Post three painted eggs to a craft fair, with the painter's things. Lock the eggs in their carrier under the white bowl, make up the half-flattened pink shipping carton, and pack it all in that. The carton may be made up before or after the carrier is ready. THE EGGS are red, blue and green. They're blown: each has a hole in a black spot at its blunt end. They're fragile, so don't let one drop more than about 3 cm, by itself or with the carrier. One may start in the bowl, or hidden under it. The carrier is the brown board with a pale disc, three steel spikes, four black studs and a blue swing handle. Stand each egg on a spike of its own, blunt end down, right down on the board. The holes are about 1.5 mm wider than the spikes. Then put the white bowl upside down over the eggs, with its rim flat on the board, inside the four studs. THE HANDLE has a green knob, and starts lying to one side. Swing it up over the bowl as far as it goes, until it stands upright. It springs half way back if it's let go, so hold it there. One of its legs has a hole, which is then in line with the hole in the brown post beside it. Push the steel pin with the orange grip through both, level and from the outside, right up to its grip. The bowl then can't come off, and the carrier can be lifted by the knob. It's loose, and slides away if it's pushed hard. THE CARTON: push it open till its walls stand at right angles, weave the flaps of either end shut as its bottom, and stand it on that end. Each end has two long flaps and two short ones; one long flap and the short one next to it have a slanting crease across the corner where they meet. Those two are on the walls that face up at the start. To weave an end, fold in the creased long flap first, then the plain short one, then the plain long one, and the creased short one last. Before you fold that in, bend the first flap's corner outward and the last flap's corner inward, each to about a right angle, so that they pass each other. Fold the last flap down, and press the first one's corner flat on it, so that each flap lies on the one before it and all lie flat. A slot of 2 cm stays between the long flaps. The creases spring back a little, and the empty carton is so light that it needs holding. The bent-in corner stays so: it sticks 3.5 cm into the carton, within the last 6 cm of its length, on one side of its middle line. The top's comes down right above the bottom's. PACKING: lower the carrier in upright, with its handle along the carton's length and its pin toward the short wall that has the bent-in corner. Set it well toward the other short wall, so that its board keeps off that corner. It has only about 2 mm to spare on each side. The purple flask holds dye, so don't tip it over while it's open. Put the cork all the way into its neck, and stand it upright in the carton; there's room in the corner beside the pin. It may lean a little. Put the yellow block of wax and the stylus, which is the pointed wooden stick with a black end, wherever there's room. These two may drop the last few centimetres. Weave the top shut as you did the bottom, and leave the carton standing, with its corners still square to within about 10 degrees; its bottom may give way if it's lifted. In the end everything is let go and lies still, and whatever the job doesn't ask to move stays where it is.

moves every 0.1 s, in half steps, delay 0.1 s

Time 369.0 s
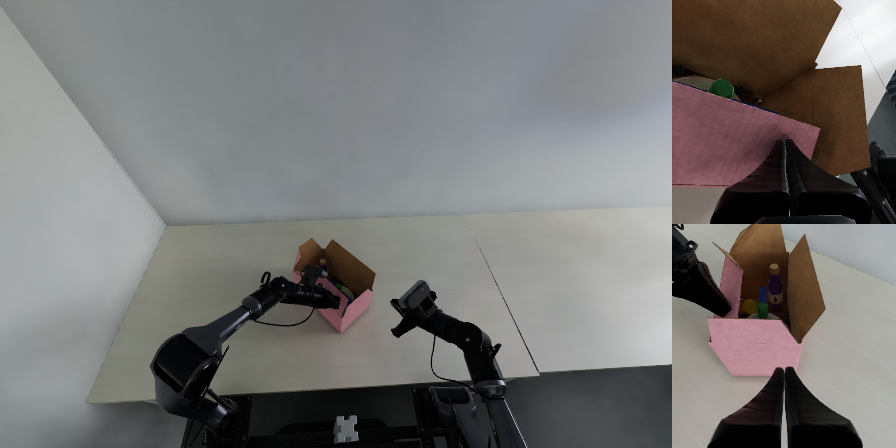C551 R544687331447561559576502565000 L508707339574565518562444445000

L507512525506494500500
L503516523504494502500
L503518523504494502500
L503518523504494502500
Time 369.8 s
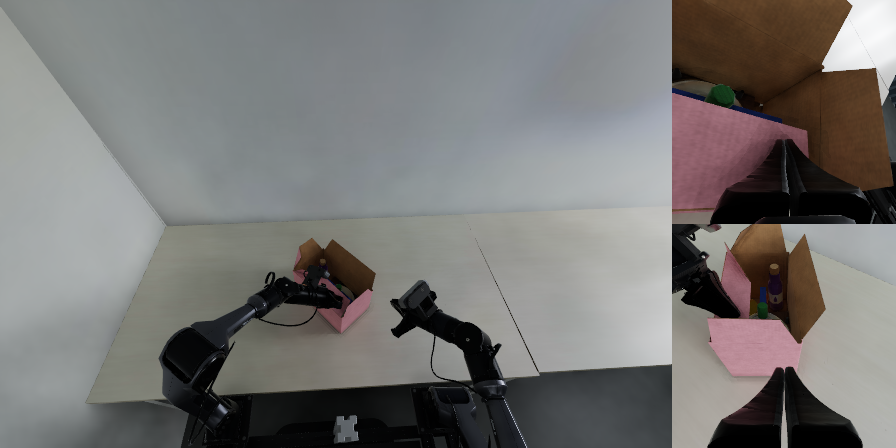C551 R544687331447561559576502565000 L510710340574565518562444445000

L497504518504494502500
L497504518504494502500
L497504518504494502500
L497504518504494502500
L497504518504494502500
L498504516
L496502514
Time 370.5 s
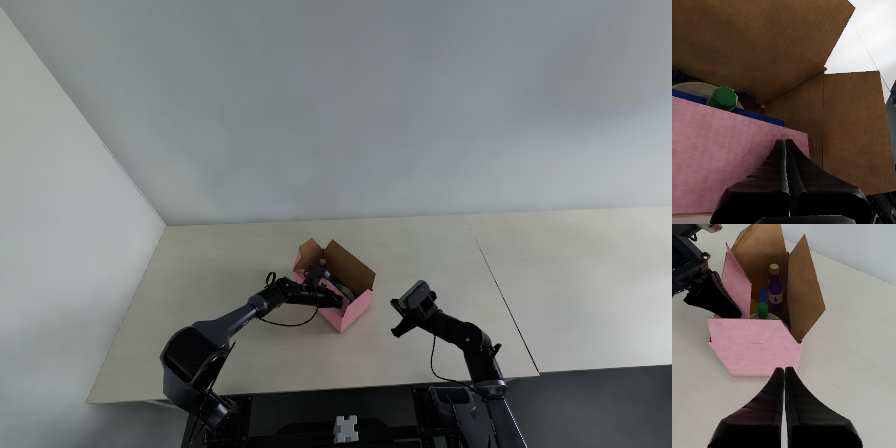C551 R544687331447561559576502565000 L510711342574565520563445445000

L497500507
L498498506
L498498504
L498498504
L498498504
L498498504
L498498504
L498498504
L498498504
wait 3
R481512505499490497500 L486472496
R461524510498480495500 L473446493504500500500
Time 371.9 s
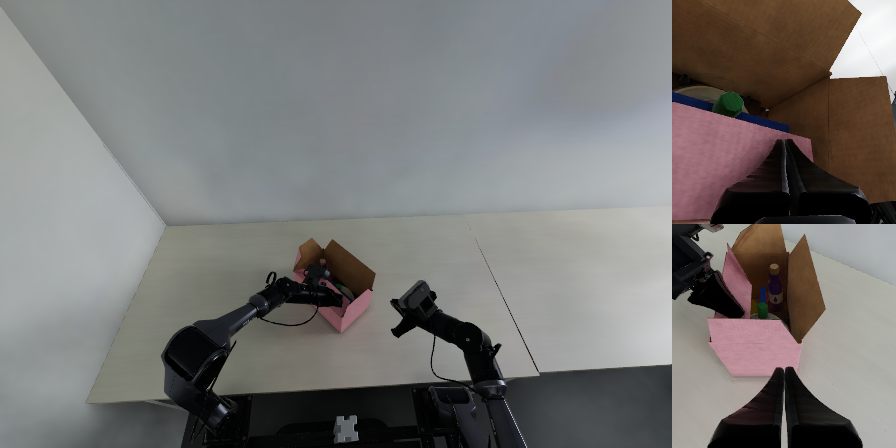C551 R544687331447561559576502565000 L509711343573565521564446445000

R452528511498476495500 L468430489
R449536514496474494500 L453434478514500504500
R446538515495472496500 L438448468518500508500
R448536515495474496500 L431464463520500510500
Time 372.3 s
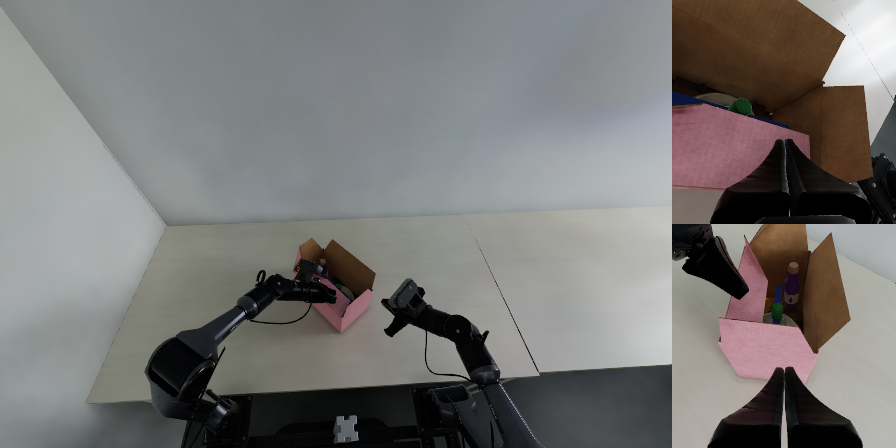C551 R537691332442563551567501574000 L503702343572565526566450444000

R444538520497478497500 L425474462521498513500
R442540526499482497500 L421476465524498514500
R443538528501484498500 L424476469524496514500
R452520532503490499500 L422476468524496514500
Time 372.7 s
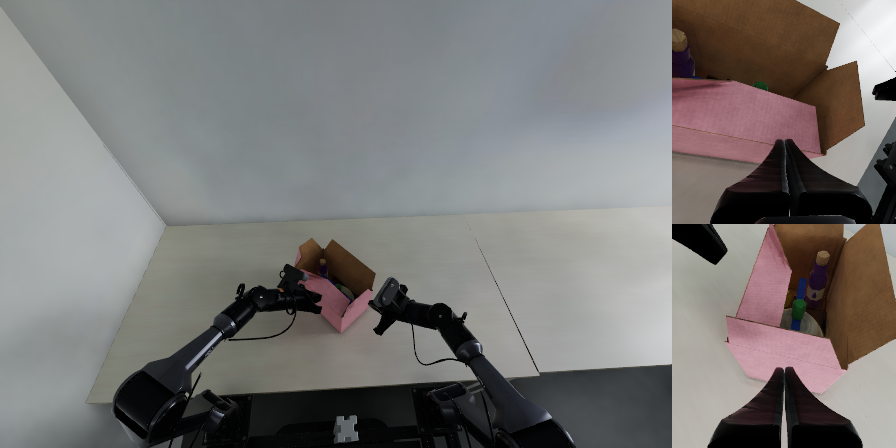C551 R528700335438566541558503582000 L491698337567566534569462439000

R459504535503494499500 L421476467524496514500
R465494537 L424478469523496512500
R466496536 L422478468522498514500
R466500536 L421478465524498514500
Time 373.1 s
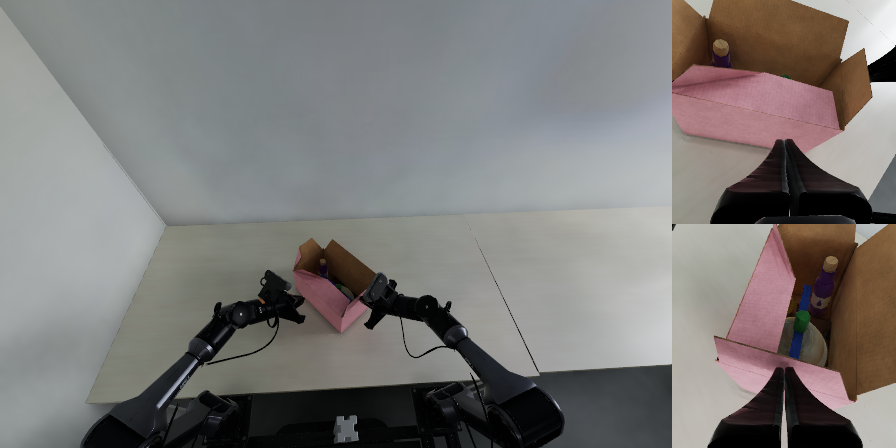C551 R522702339437567540555502584000 L478693334561565545573475437000

R467502534 L427480463522500515500
R470508531 L431484463522500515500
R474512526 L439486464518500514500
R477512523 L447490467517502511500
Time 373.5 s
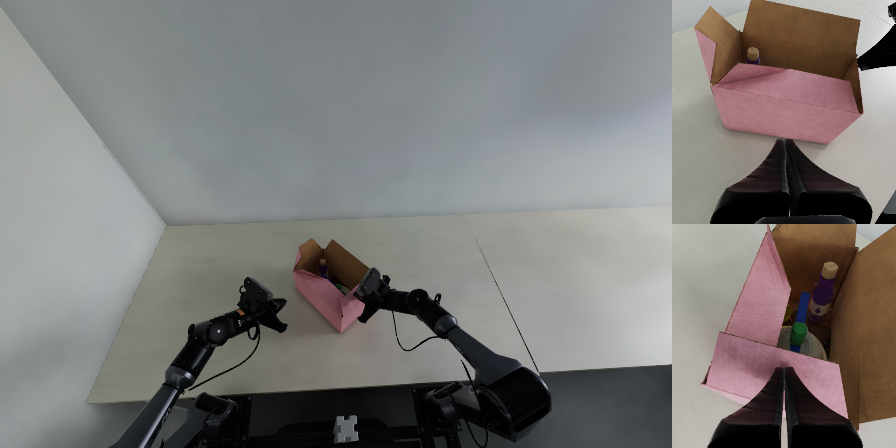C551 R518705344437567539555503583000 L465689329555562556577490436000

R481510520 L456492471513502510500
R482508517 L467494475510502508500
R486510514 L486496481505504504500
R486512512 L498500484
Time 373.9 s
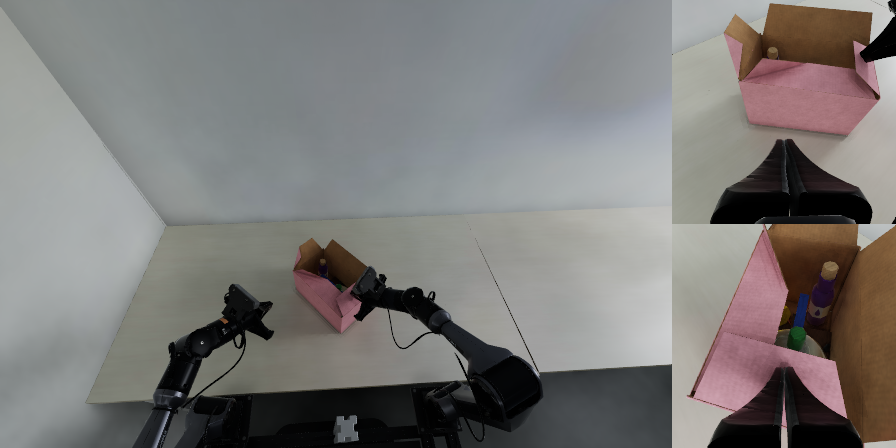C551 R516707346437567540556503583000 L457687327550561561577499437000

R487514510 L505502487
R489518506 L505502489
R490520504 L505502489
R491522501497496497500 L506502490
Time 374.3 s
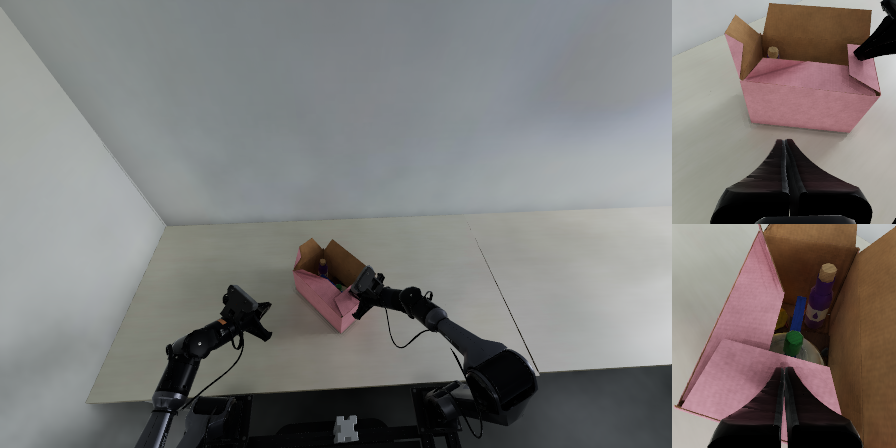C551 R515708348437566541556502583000 L457687327551561561577500436000

R493522497 L506502490
R495520496 L505502489
R495516496 L504502491
R495512496 L504502491
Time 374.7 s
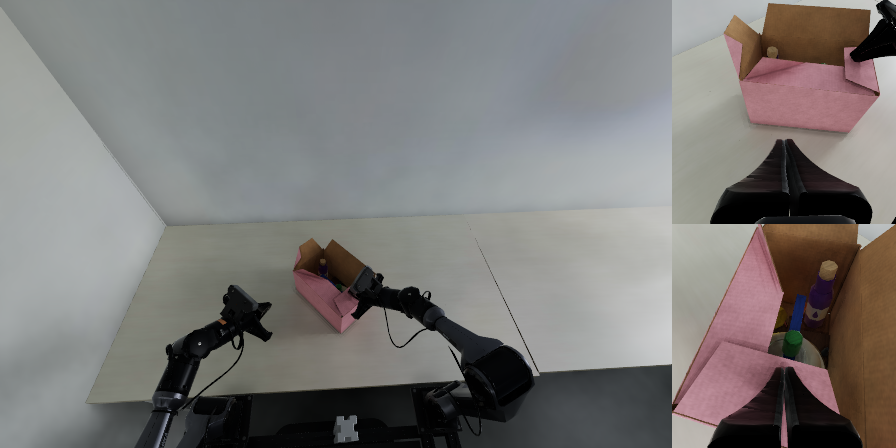C551 R515710349437566541556502583000 L457687327551561561577500436000

R495512496 L505502489
R495512496 L506502490
R495512496 L506502490
R495512496 L504502491
R495512496 L504502491
R495510496 L504502491
R495510496 L505502489
R495512496 L505502489
R495512496 L506502490
R495510496 L506502490
R495510496 L504502491
R495510496 L504502491
R495510496 L504502491
R495510496 L505502489
R495508496 L505502489
R496506498 L506502490
R496504498 L506502490
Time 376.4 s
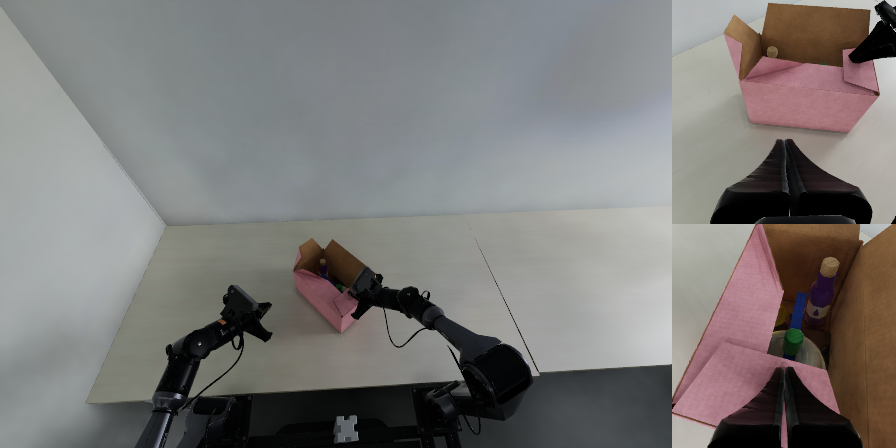C551 R515711349438567540556502583000 L457687327551561561577500436000

R496504498 L504502491
R496504498 L504500491
R496504498 L504502491
R498502499 L504502491
R497502497 L504502491
R506462496502498501500 L506502490
R515420495 L506502490
R516392519503494503500 L504502491
R516380545503490503500 L504502491
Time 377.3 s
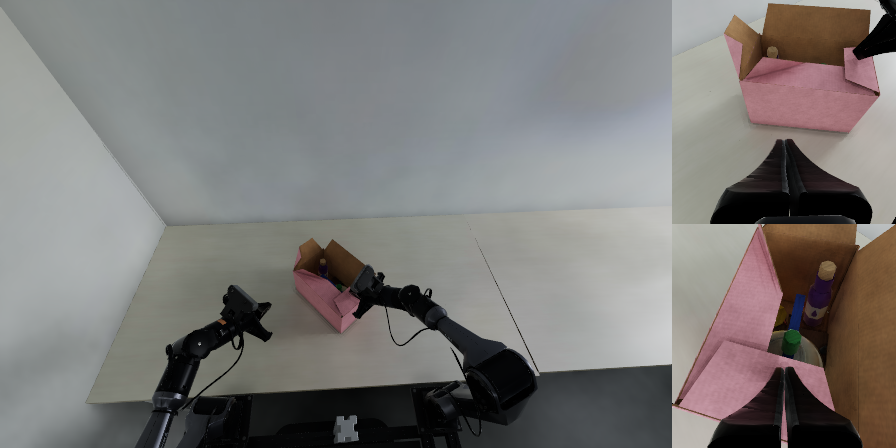C551 R516706349438568540555501583000 L457687327551561561577500436000

R513402562501488503500 L504502491
R512428566499486502500 L505502489
R512452561496486500500 L506502490
R512472566498484499500 L506500492
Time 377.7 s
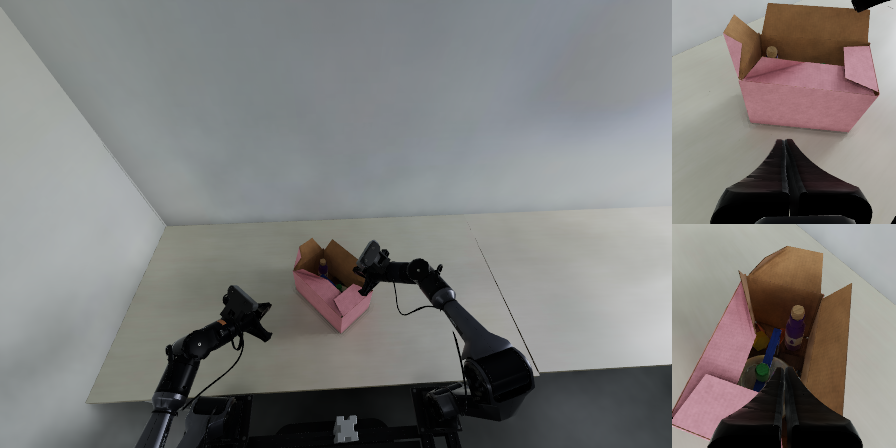C551 R519690361434566537550501587000 L457687327551561561576500436000

R511484572498484499500 L503500493
R512492570500484500500 L503500493
R511512567500484500500 L503500493
R510528565503484499500 L505500493
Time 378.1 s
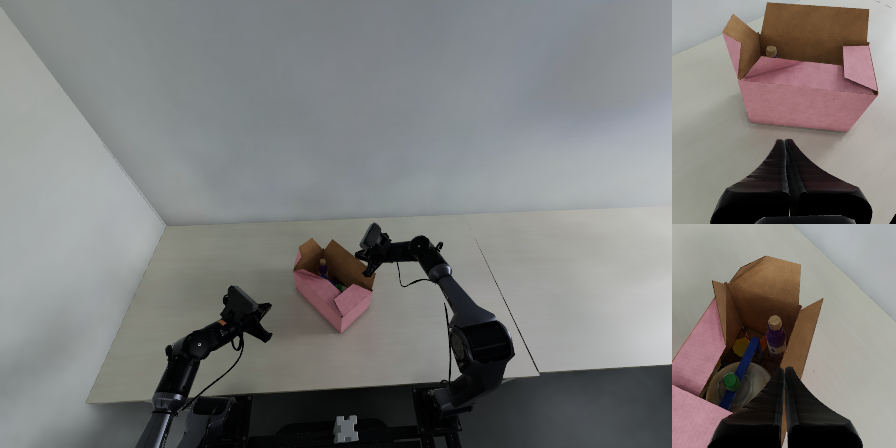C551 R521690374432567532544502590000 L457687326551561560576500435000

R508534560502486501500 L505500493
R496546535502490501500 L502502494
R486556514501492503500 L502502494
R480556501503494503500 L502502494
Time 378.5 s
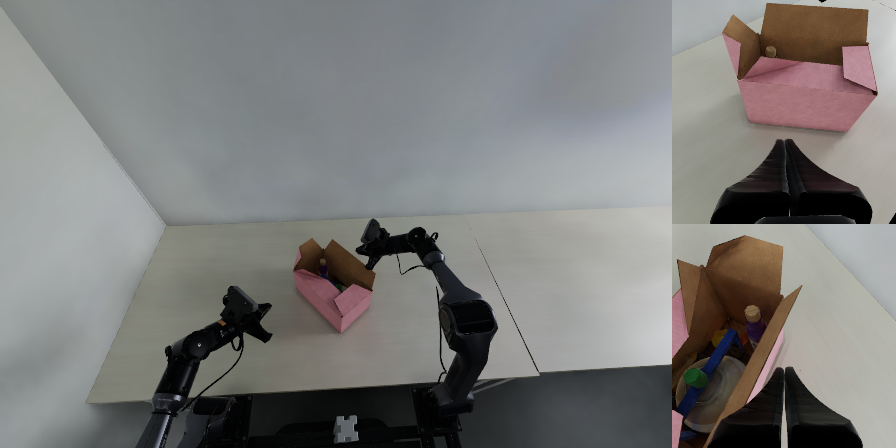C551 R522698381432568528539502592000 L457687326551561560576500435000

R472526484 L502500496
R461494469 L503500497
R453474457 L503500497
R451464452 L502500496
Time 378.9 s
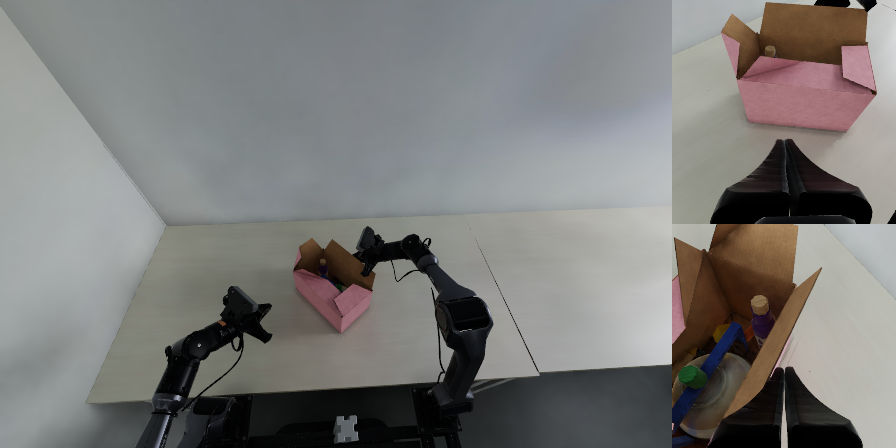C551 R517704378431568527537501593000 L458687326552561560576499435000

R448478448
R446492447
R453508452498498504500 L503500497
R461516458 L503500497
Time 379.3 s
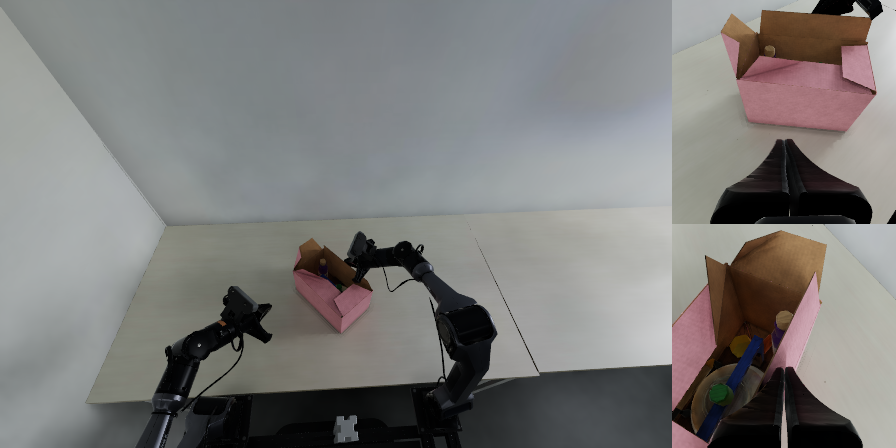C551 R511703372432567528538500592000 L458687326552561560576499435000

R470518464
R477510471
R482512475
R485512479497496501500
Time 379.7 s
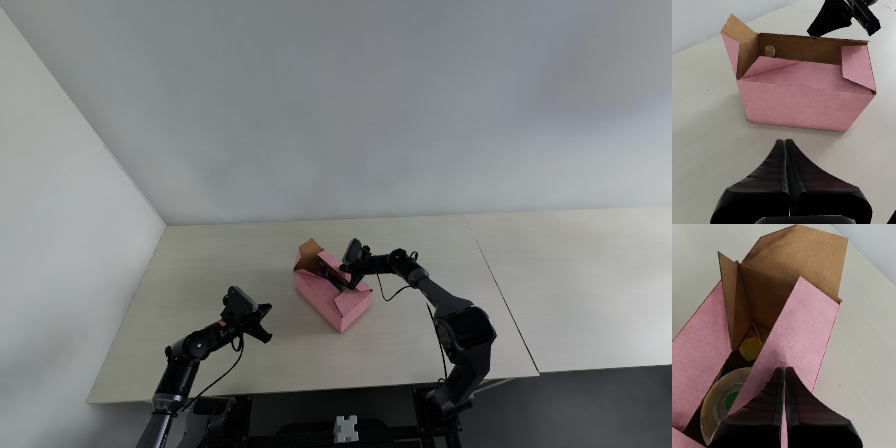C551 R507706369432567529539501592000 L458687326552561560576499435000

R487516479
R487516479496496500500
R487520479496494500500
R487522479496494500500
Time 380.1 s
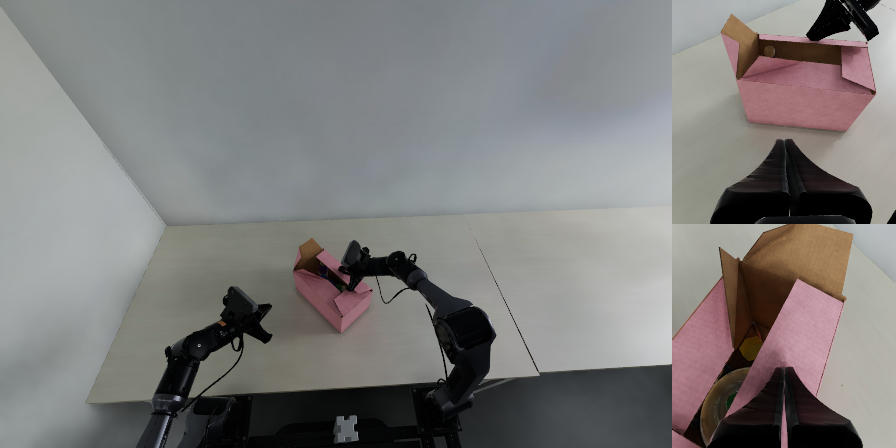C551 R507707368432567529540500592000 L458687326552561560576499435000

R488526478496494500500
R489522480496496500500
R489518480496496500500
R491514481496496500500
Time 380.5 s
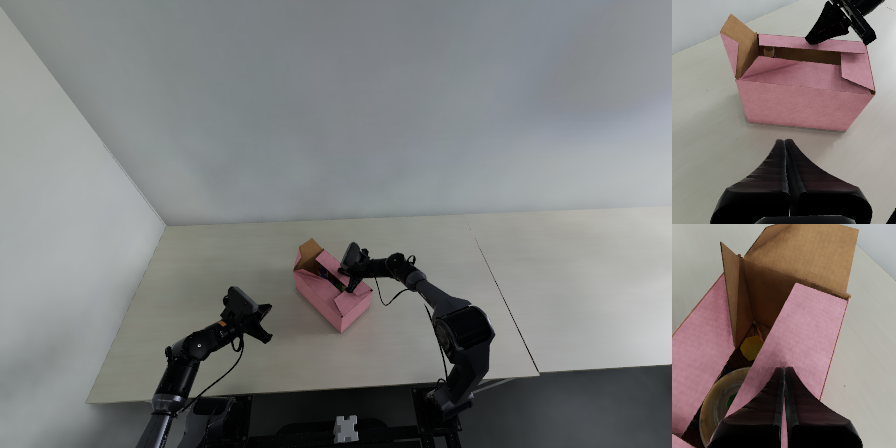C551 R506709368431566530540500592000 L458687326552561560576499435000

R491514481494496500500
R492516482494494500500
R492514482494496500500
R493514480494494498500
R493514480494494500500
R492514482494494500500
R493514480494494498500
R492514482494496500500
R492514482494494500500
R492514482494494498500
R491514479494494498500
R493514480494494500500
R492514482494494500500
R492514482494494498500
R492514482494494500500
R492514482494494500500
R493514480494494498500
R493514480494494500500
R492514482494494500500
R492514482496494498500
R492514482494494500500
R492514482494494500500
R505478472496496500500 L506472533501504498500
R519440465497498503500 L514442564503508497500
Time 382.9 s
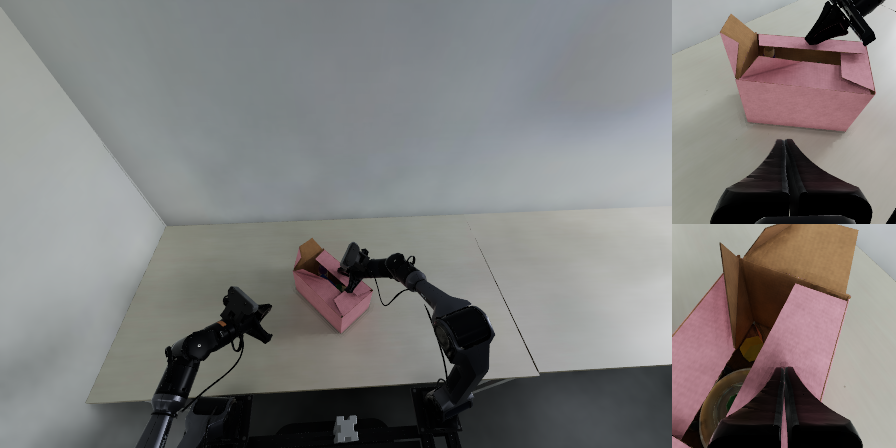C551 R506709367432567530540500592000 L458686326552560560576499435000

R534436449498506504500 L519434586505512498500
R546440446500512504500 L516446591505512498500
R552456442500516504500 L516462587503512499500
R558468444500520504500 L516474587503512499500
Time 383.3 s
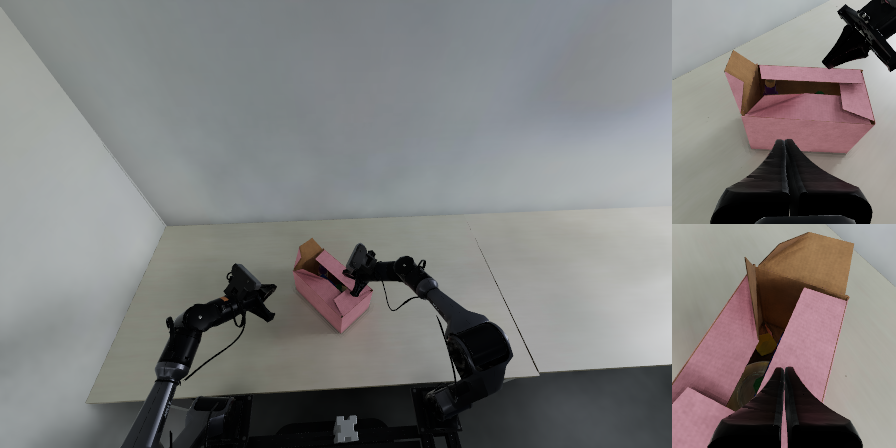C551 R511701360432566532543501590000 L461677338557558558572499430000

R560470445500522504500 L517482589503512499500
R559472446503522503500 L516484591504514500500
R560470449503524503500 L516492591504514500500
R560472449503524503500 L516500591504514500500
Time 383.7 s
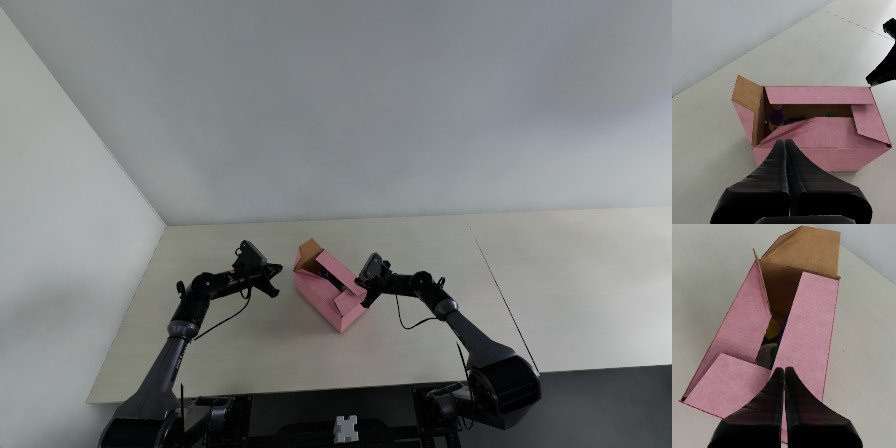C551 R522696350435565540553501585000 L465675354562557553566498425000

R560472449503524503500 L515506590503512499500
R561474447503524503500 L515514589503512499500
R562474445503524503500 L515520589503512497500
R560476445501522503500 L514526586505512498500
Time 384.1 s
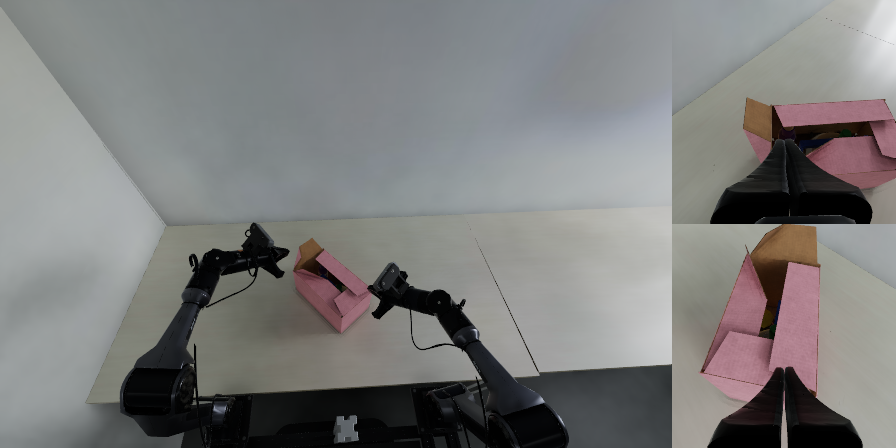C551 R532691342440563550565501576000 L468677368567556549561498421000

R557476441500520504500 L515532584505512498500
R556478439498520504500 L514536582504512500500
R554480438498520504500 L512538581504512500500
R535488456497512503500 L511544578504512500500
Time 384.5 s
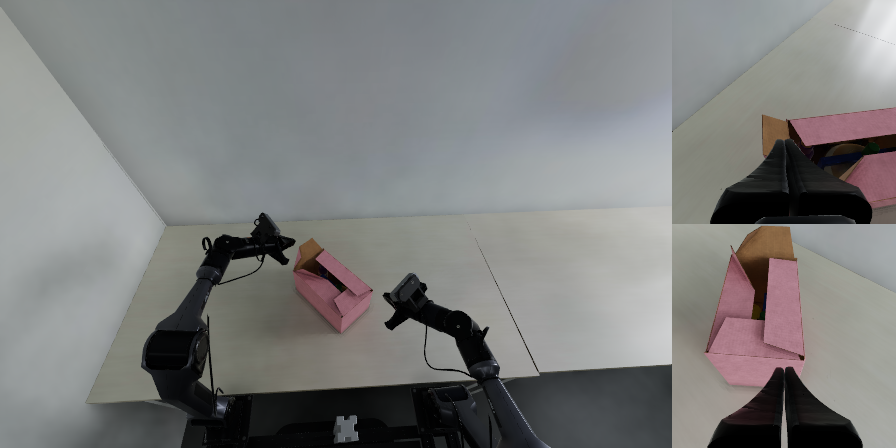C551 R541687335445561557573501569000 L471682380570554547557498418000

R517496475497506501500 L512548574503512499500
R504500486 L511550572503512497500
R499502491 L511556567503510497500
R499502493 L510560565505510498500
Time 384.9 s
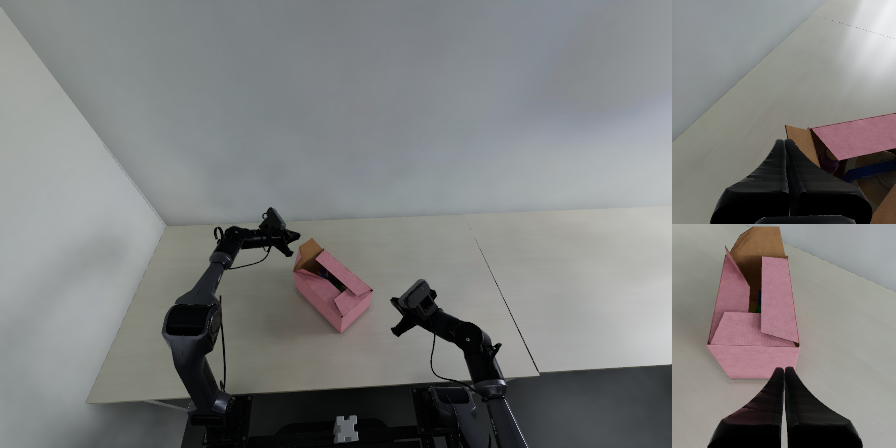C551 R544686332447560560576501565000 L474691392573553543552498414000

R499502493 L510564560504510500500
R499500493 L518570535504508500500
R499500493 L526574511503506499500
R499502493 L530572495
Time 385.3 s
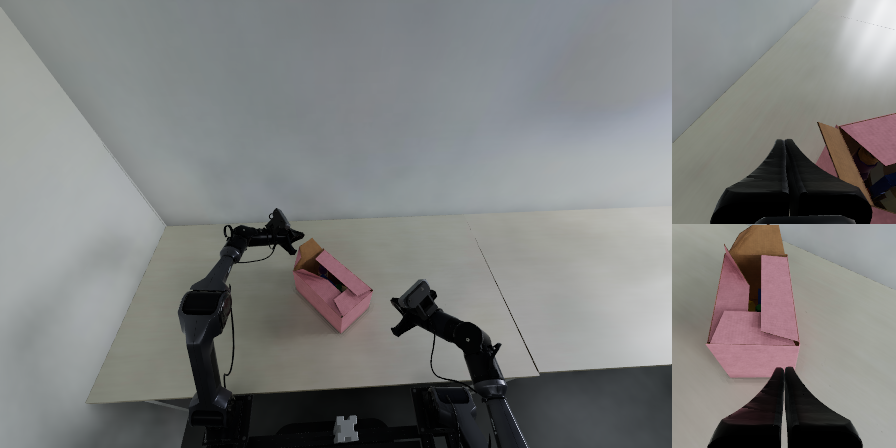C551 R544686331448561560576501565000 L476702400575552540548499412000

R498502495 L534536481501502503500
R498502495 L532498474500500506500
R498500495 L533468466496500509500
R498498495 L532450464496500514500
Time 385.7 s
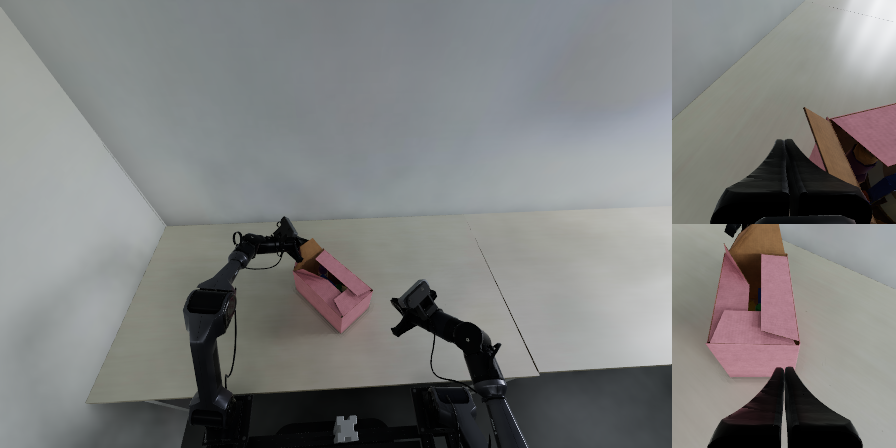C551 R544686331448561560576501565000 L481708397575553539547498412000

R498498495 L537460457493502517500
R498498495 L540474451492500520500
R498498495 L541492452488500523500
R498498495 L541504452487500525500
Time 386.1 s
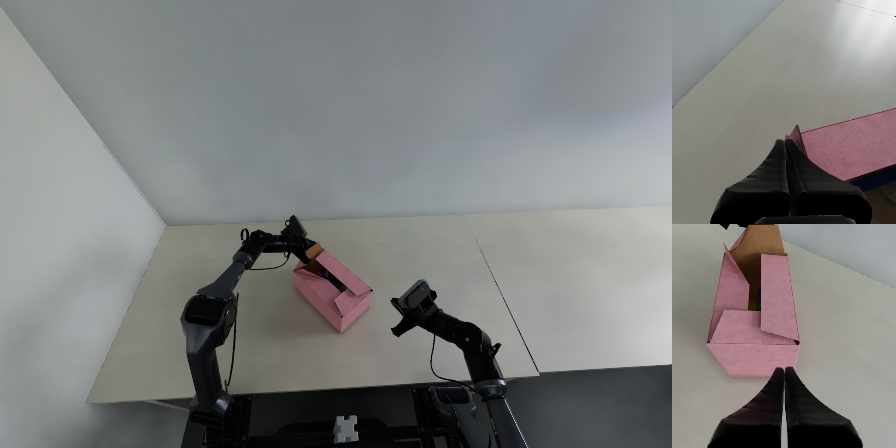C551 R545686331448561560576501565000 L489702388570562534546498411000

R500500496 L534520460487500525500
R500500496 L526526468491500522500
L519526475493502517500
R497502497 L511516485497502512500
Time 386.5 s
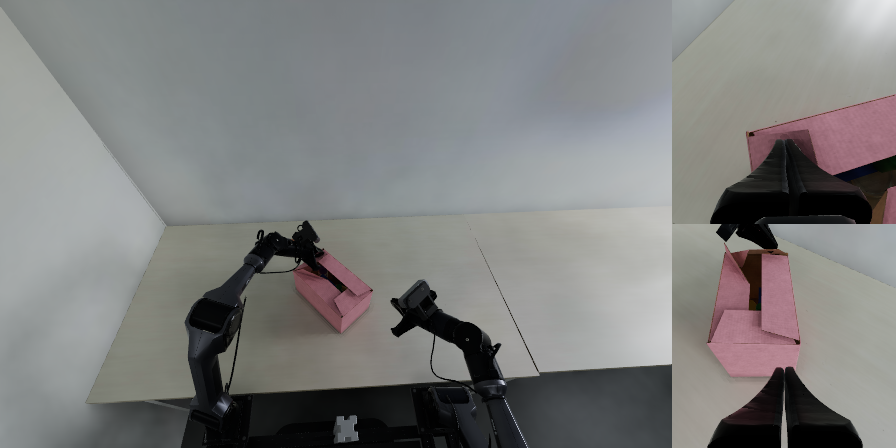C551 R544686331448561559576502565000 L494706382562572530546497411000

R499502497 L506518490496502509500
L506526490495502511500
L507530488494502510500
L508536486494504510500
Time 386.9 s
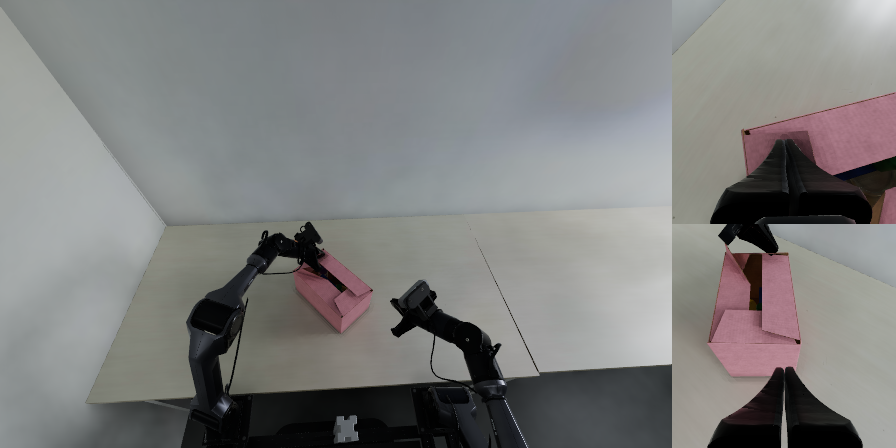C551 R544686331448561559576502565000 L494706382560574531547498412000

L508538486492504510500
L506542485491504511500
L506544485491504511500
L505538487492504510500
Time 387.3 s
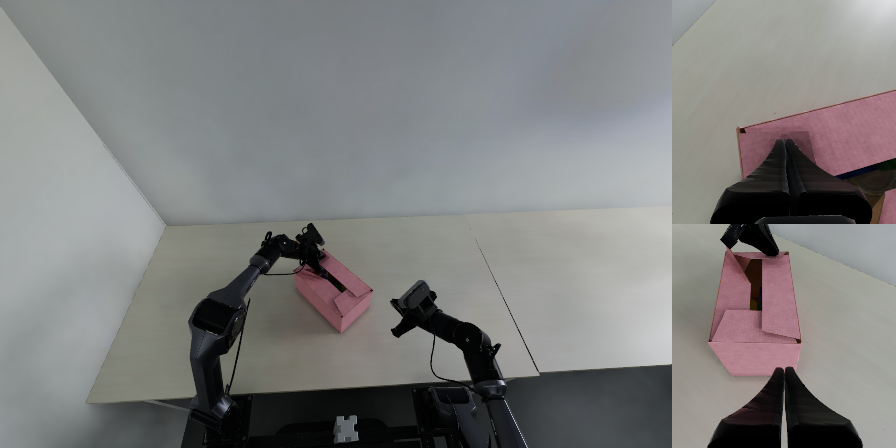C551 R544687331447561559576502565000 L495708381557577530548498412000

L502532490492504508500
L501528492493504506500
L501526492496504505500
L500526494496504505500
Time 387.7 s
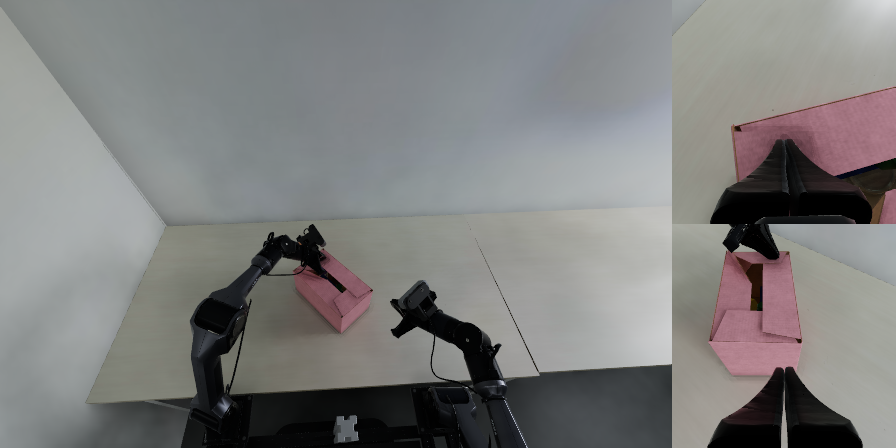C551 R544687331447561559576502565000 L495709380556577529548498412000

L501526492496504505500
L501526492494504504500
L501526492494504504500
L501526492494504504500
L501526492494504504500
L501526492494504504500
L500522494496504505500
L500514494
L500508496
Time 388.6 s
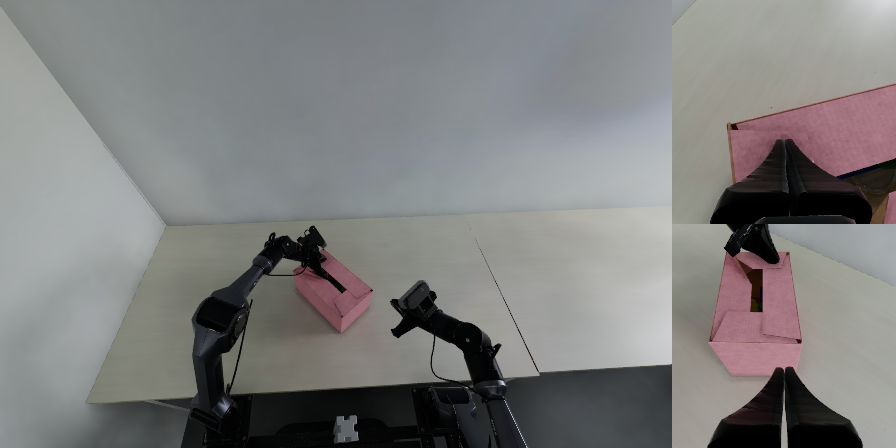C551 R544687331447561559576502565000 L495711380556578528548497412000

L500510496
L500510496
L500508496
L500508496
L500508496
L500508496
L500508496
L500508496
L500508496
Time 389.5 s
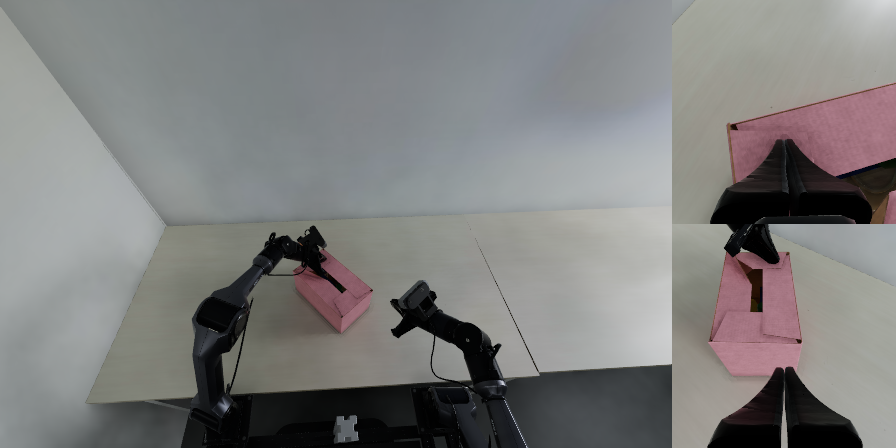C551 R544687331447561559576502565000 L495711380556578528547498412000

L500508496
L500508496
L489464489500500500500
L481420483503498499500
L454402459
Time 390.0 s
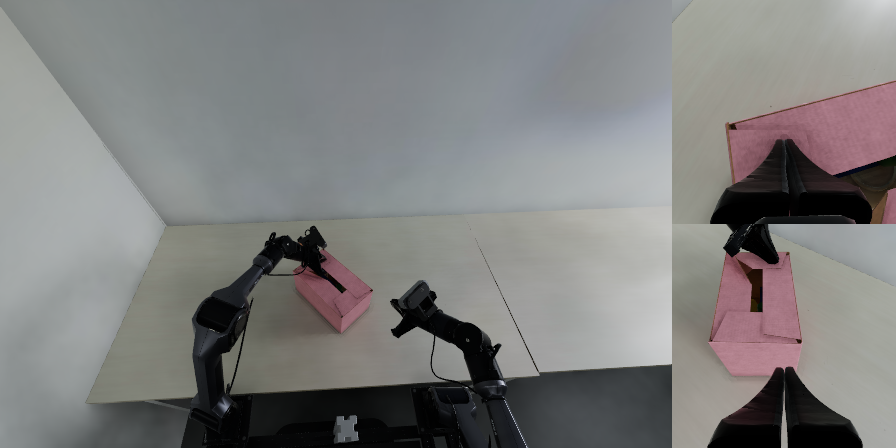C551 R544687331447561559576502565000 L495711379555579526546497411000

L433386448509492495500
L424412449511488494500
L421448450511488494500
L429472451509490495500
